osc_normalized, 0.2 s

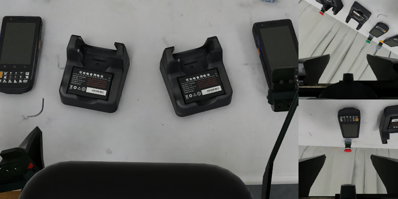R 440 -224 157, 77 5 -63, -9 100 -2, 84. L 291 182 219, 91 -25 -32, 5 85 -53, 84. Camera -9 4 849, 50 1 -87, 2 -100 0

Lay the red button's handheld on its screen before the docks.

[0.078, 0.007, -0.052, -0.015, 0.085, 0.012, -1.00, 0.023, -0.036, -0.005, -0.064, 0.038, -0.018, -1.00]
